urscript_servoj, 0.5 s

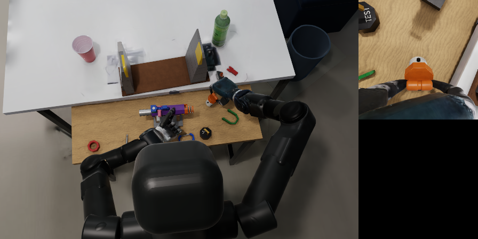R joints -76 -48 115 12 18 7 -18, 502 -205 27, -9 34 -94, 88 46 8, 31, tips -20 94 157, -25 148 172, -25 101 110, -42 106 103, -57 111 98. L joints -42 19 -58 -14 -121 -15 71, 444 -21 65, 85 -53 0, 3 4 -100, 41, tips 7 89 166, 4 142 182, 26 102 112, 42 102 104, 58 110 101. Camera 7 -12 1219, 32 -2 -95, -11 -99 -1
servoj([-1.3248, -0.8400, 2.0058, 0.2149, 0.3227, 0.1234, -0.3071]) # right
rq_move(148) # right
set_thumb([-0.020, 0.094, 0.157]) # right
set_index([-0.025, 0.148, 0.172]) # right
set_middle([-0.025, 0.101, 0.110]) # right
set_ring([-0.042, 0.106, 0.103]) # right
set_little([-0.057, 0.111, 0.098]) # right
servoj([-0.7289, 0.3341, -1.0118, -0.2415, -2.1177, -0.2630, 1.2309]) # left
rq_move(116) # left
set_thumb([0.007, 0.089, 0.166]) # left
set_index([0.004, 0.142, 0.182]) # left
set_middle([0.026, 0.102, 0.112]) # left
set_ring([0.042, 0.102, 0.104]) # left
set_little([0.058, 0.110, 0.101]) # left

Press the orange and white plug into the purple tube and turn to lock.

servoj([-1.2234, -0.8931, 1.8321, 0.1923, 0.8162, 0.1650, -0.1863]) # right
rq_move(255) # right
rq_move(255) # left
